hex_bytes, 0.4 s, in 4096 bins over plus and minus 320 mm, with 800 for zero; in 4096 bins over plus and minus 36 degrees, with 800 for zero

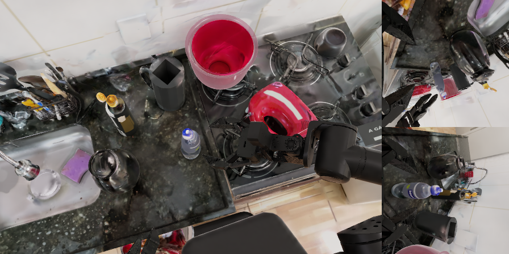R 36 873 232, -86 46 23, 26 0 97, 82. L -109 910 -4, 29 44 85, 49 -83 26, 95. Camera 1170, 0 95 30, 100 0 0

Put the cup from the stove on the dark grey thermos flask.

8008008008008008002327E580880F7E780E7D1000
